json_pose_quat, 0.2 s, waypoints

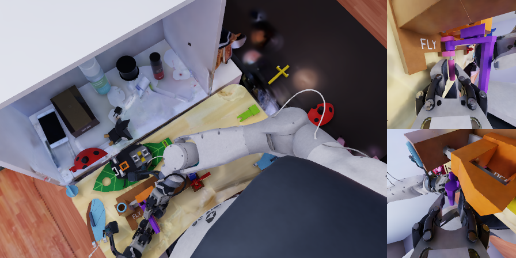R 245 131 82, -30 76 -58, -3 -62 -79, 31. L 231 145 16, 44 -79 -42, -5 -49 87, 15. Camera 131 39 1150, 25 -17 -95, -57 -82 0
{"right": {"position": [0.245, 0.131, 0.082], "rotation": [0.434, -0.888, -0.050, 0.143], "gripper": 0.031}, "left": {"position": [0.231, 0.145, 0.016], "rotation": [0.496, 0.838, 0.092, 0.209], "gripper": 0.015}}

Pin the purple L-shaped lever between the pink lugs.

{"left": {"position": [0.239, 0.144, 0.017], "rotation": [0.496, 0.837, 0.091, 0.210], "gripper": 0.000}}
